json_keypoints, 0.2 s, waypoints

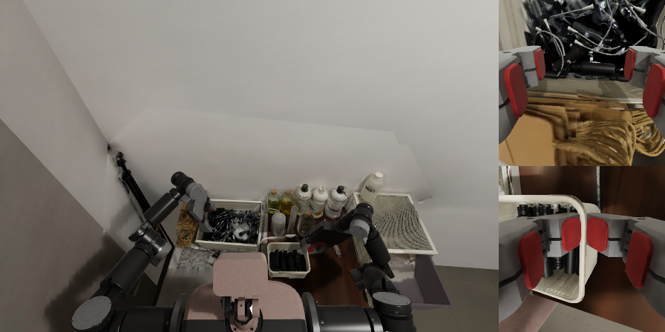R 375 -274 85, 5 37 -93, -2 -93 -37, 8. L 550 204 93, 14 -16 -98, -98 13 -16, 103. Camera -126 -27 1223, 69 2 -73, 0 -100 -2
{"right": {"points": [369.1, -318.3, 196.7, 375.6, -261.2, 90.5, 375.0, -286.9, 80.2]}, "left": {"points": [533.0, 223.2, 209.9, 489.9, 211.9, 82.7, 610.0, 195.6, 102.8]}}

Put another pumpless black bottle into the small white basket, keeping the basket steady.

{"right": {"points": [369.1, -318.3, 196.7, 375.6, -261.3, 90.5, 375.0, -286.8, 80.3]}, "left": {"points": [530.4, 230.3, 179.8, 486.7, 220.5, 52.3, 608.2, 202.9, 72.7]}}
